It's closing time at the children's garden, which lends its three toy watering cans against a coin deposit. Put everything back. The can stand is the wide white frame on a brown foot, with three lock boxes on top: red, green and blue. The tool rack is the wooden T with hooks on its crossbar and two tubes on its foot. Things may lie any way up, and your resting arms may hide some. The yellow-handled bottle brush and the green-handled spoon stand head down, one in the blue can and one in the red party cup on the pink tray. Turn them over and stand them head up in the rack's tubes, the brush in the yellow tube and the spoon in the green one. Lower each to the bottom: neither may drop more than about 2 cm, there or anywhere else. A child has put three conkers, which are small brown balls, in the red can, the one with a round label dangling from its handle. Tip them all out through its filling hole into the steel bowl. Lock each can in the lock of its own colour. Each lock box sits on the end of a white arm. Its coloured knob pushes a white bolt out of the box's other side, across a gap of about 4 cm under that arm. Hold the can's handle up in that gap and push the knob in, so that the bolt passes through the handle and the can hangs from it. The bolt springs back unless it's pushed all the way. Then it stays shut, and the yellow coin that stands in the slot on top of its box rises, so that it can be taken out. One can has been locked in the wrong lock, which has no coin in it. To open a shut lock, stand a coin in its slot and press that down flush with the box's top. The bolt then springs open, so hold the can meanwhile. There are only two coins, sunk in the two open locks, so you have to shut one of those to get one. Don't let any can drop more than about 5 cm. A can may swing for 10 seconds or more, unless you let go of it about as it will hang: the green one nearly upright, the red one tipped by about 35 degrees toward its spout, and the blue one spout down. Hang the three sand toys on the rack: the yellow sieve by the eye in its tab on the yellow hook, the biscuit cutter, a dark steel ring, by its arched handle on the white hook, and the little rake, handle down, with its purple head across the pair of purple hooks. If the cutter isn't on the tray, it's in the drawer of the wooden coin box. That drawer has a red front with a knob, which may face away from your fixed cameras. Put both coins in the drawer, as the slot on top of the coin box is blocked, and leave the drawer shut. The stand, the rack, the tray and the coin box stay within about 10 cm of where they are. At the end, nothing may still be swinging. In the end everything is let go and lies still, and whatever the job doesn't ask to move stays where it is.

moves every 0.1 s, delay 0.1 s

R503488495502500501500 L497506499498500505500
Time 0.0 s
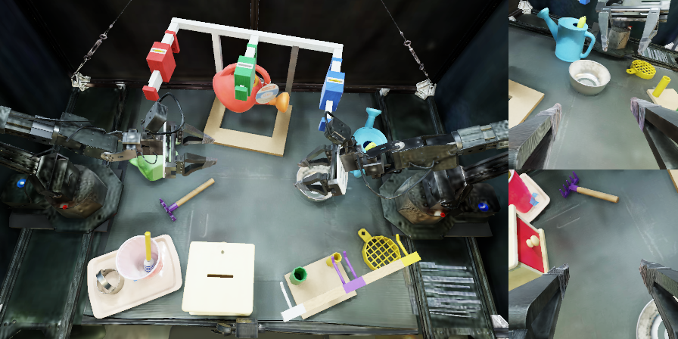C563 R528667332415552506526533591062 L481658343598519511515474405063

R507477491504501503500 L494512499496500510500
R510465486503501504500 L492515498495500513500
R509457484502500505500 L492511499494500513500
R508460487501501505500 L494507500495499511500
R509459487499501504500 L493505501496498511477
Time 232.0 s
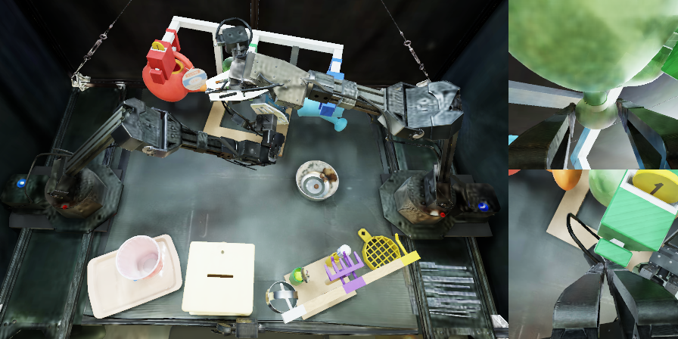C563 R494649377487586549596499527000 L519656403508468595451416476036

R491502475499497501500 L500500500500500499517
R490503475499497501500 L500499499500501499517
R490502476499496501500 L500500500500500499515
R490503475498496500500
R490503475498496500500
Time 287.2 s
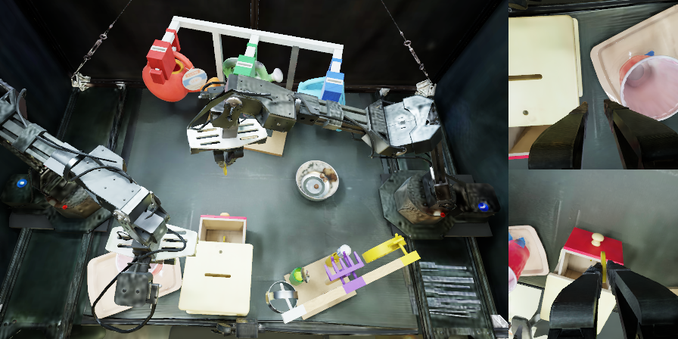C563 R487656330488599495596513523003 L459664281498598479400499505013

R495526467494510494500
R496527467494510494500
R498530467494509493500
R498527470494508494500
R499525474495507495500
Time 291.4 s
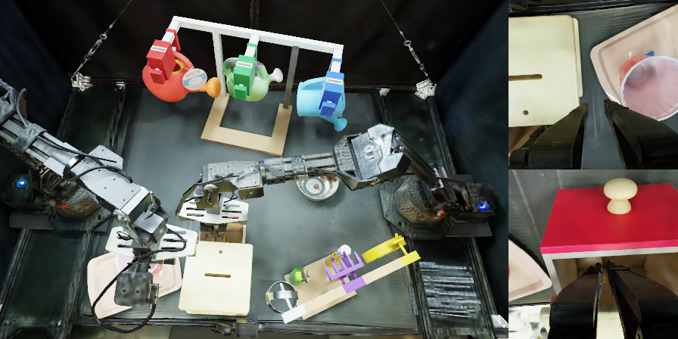C563 R481692301498598479600500493003 L459664281498598479400499505013

R502510496
R502510496
R501509496
R501510495
R502507496
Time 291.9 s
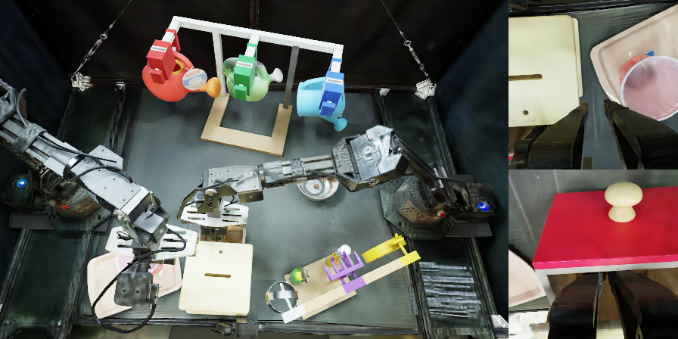C563 R481696300498598479600500493003 L459664281498598479400499505013

R502504496
R502502497500499500514
R502502498500499500511
R501502498500499500507
R502501498
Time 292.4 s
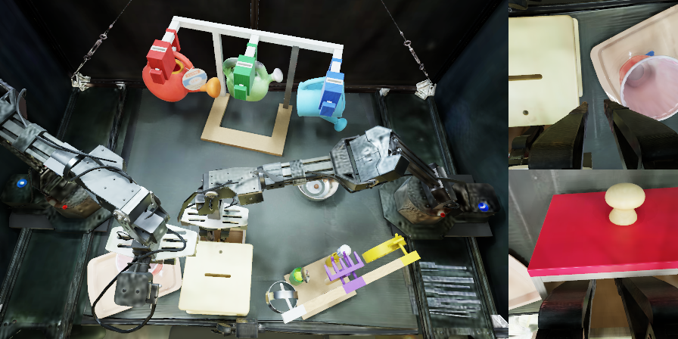C563 R481697300499598479600500493013 L459664281498598479400499505014

R501500498
R501500498
hold
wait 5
R500487503 L493495510
R500475506 L487489519499501501500
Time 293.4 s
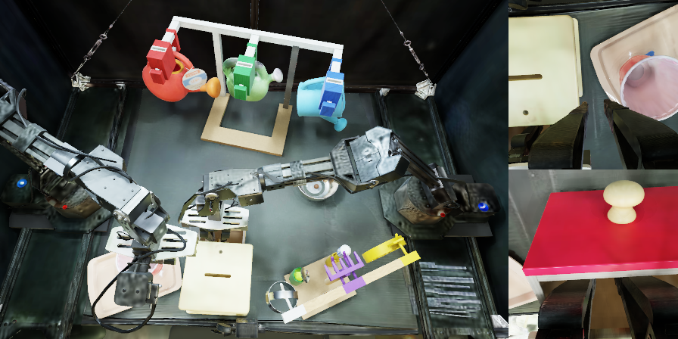C563 R482698299499598479600499494013 L459663281498598479400499505014

R499465508 L481485527499501501537
R497459510 L480484532500500501537
R496461510499501503500 L481488529500500502524
R496463514498502503500 L480488529500500502506
R496465518497502502500 L478488531
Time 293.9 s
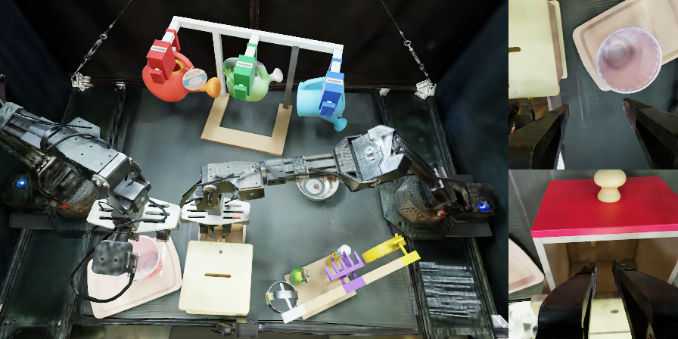C563 R483688300502598479600497496013 L451657292498598478400499507049

R496468520497502502500 L480490528
R497476528491502503495 L481491528
R499483536485502503495 L479491529
R501494543481502503494 L480492528501499500500
R503502543480503502495 L483494524
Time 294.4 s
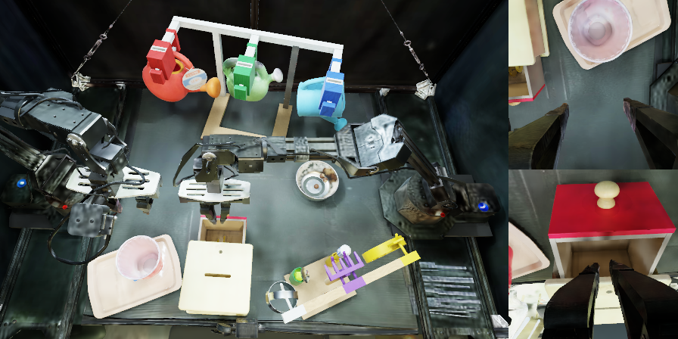C563 R483681308501594466600497497006 L442650304498598478400500507049

R502502529486503502495 L489498515
R502504518488502502500 L493501511
R503507510489500503500 L495502508
R503508510489501502500 L496502508501499502500
R501503512493502502504 L498503505
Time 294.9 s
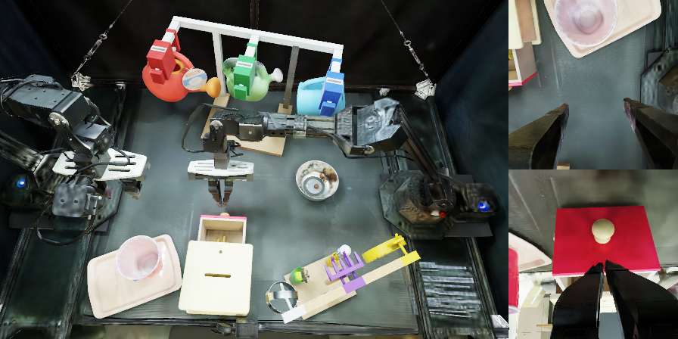C563 R485686318500585447600498497000 L437648310500598478400501506049

R500504511494503501500 L500504503
R501505508494502501500 L501504502
R501507506493502501500 L501504502
R501507507494502500500 L501504502
R501508506495502500500 L501504502
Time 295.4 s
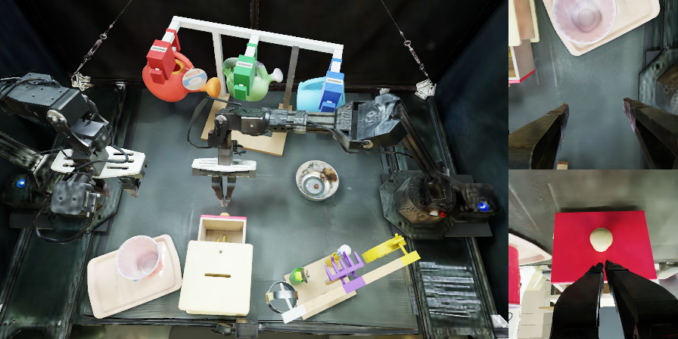C563 R485688319498580440600500496000 L437647310500598478400501505049

R501510505495502499500 L501504501
R501510503495502499500 L501504500
R501507503497502499500 L501503500
R500504504
R500502505
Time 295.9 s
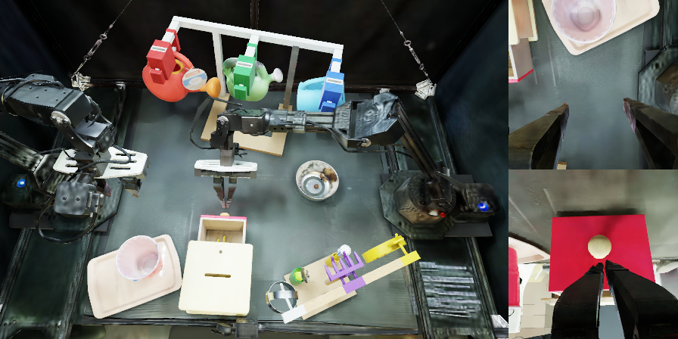C563 R486691319497577436600500495000 L437648311499598479400500505049

R500502505
R500503505
R499501505
R500502505
R499500503
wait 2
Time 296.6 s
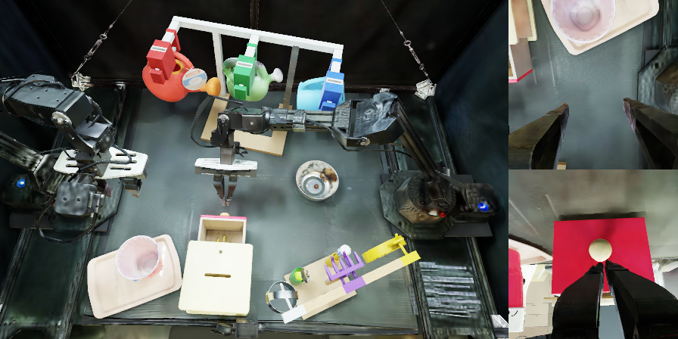C563 R486691321496576435600499494000 L437648311498598479400499505049

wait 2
R499501490
R499502480
R499502473
R499500468
R500498468
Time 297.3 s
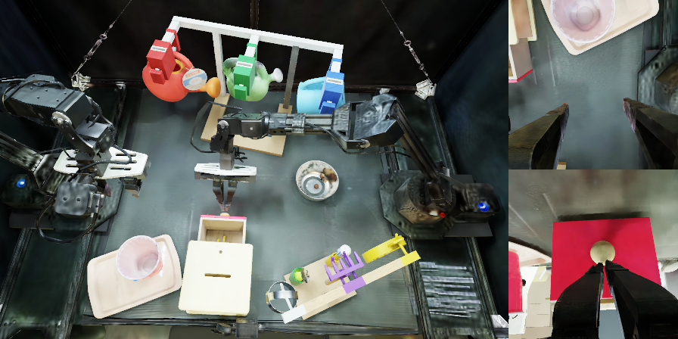C563 R485693317496576435600499493000 L437648311498598479400499505049

R500496471
R500495471
R500493471
R500494470
R500494470
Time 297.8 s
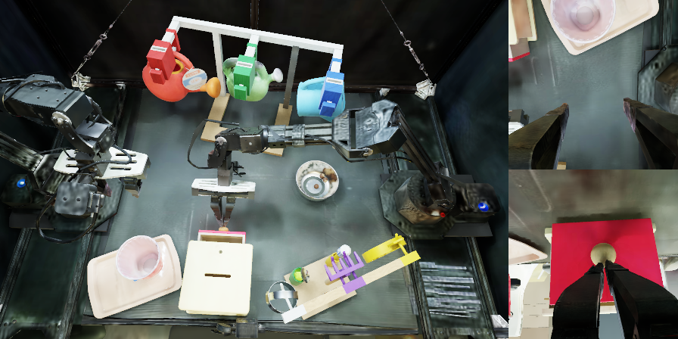C563 R485694307497576435600498493000 L437648311498598479400499505049

R500493472
R500493472
R500493476
R500493479
R500494482
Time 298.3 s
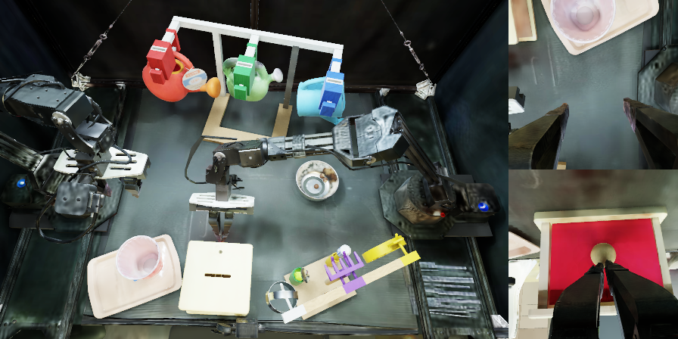C563 R484694298497576435600498493000 L437648311498598479400499505049

R501494479
R502494481
R502493481
R503494483
R503495483
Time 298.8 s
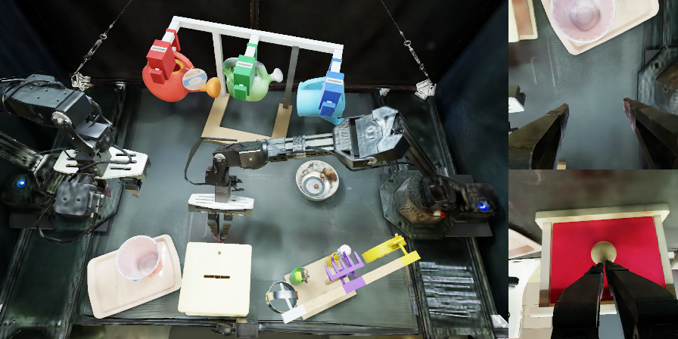C563 R483694297495576436600499491000 L437648311498598479400499505049

R504493494499497501500
R504491506
R508487516500498501540
R510482524500499501540
R516470531500500502539
R523462535501501501520
R526458534501501501507
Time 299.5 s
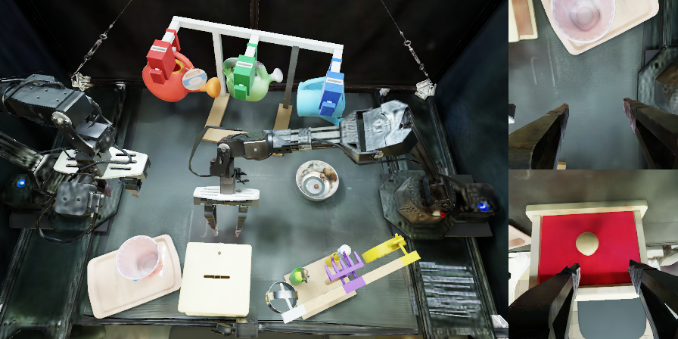C563 R488688302498576435600498495045 L437648311498598479400499505049

R527460530
R525466525
R521471522
R516479517
R512485515
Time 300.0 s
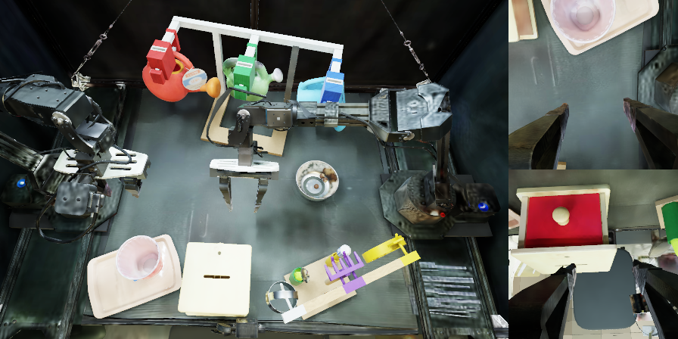C563 R498673311497576435600499494049 L437648311498598479400499505049

R507492511
R504496508
R502498507
R502498506
R501499505
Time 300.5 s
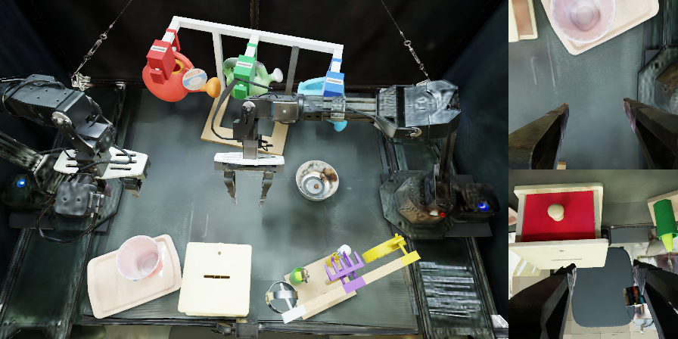C563 R500670313497576435600499494049 L437648311498598479400499505049

R501499503
hold
hold
hold
hold
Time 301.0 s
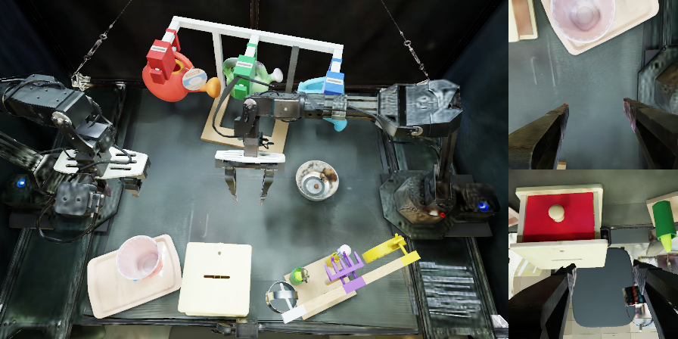C563 R500670314497576435600499494049 L437648311498598479400499505049

hold
hold
hold
hold
hold
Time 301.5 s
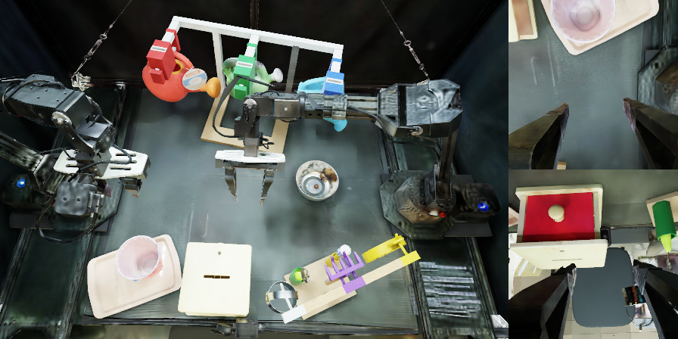C563 R500670314497576435600499494049 L437648311498598479400499505049

hold
hold
hold
hold
hold
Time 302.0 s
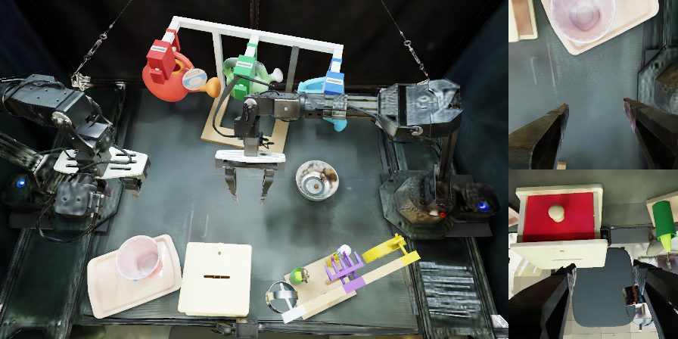C563 R500670315497576435600499494049 L437648311498598479400499505049

done
